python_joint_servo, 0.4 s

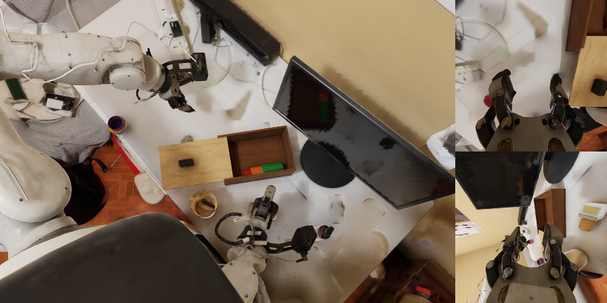R joints -68 -62 25 -125 41 38 -49, 359 40 197, 78 43 -45, -34 -32 -89, 47. L joints 44 -2 -18 -106 15 -7 -28, 370 402 113, 42 -23 -88, -46 -89 1, 74. Camera 200 -2 1041, 17 22 -96, 79 -61 0
right.servo_j([-1.178, -1.074, 0.435, -2.189, 0.716, 0.659, -0.852])
right.gripper.move(0.047)
left.servo_j([0.767, -0.035, -0.311, -1.853, 0.258, -0.117, -0.482])
left.gripper.move(0.074)

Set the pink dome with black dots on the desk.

right.gripper.move(0.048)
left.servo_j([0.788, -0.002, -0.291, -1.798, 0.266, -0.181, -0.411])
